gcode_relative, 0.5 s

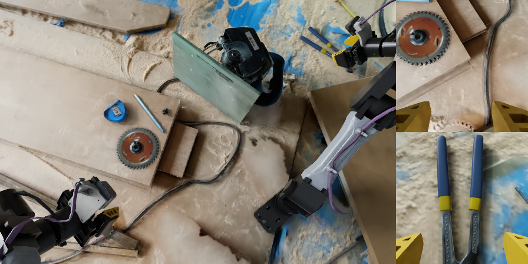R 255 -691 20, 66 9 -75, 16 -99 2, 66. L 283 156 178, 5 -60 -80, -99 -10 1, 47. Camera 149 -9 770, 22 -16 -96, -61 -79 -1

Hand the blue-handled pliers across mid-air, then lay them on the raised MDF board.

T1 G91 G1 X0.2 Y0.1 Z-3.8 A0.0 B-0.1 C-0.1 S65.1
T2 G91 G1 X0.0 Y0.0 Z0.0 A0.0 B0.0 C0.0 S48.3
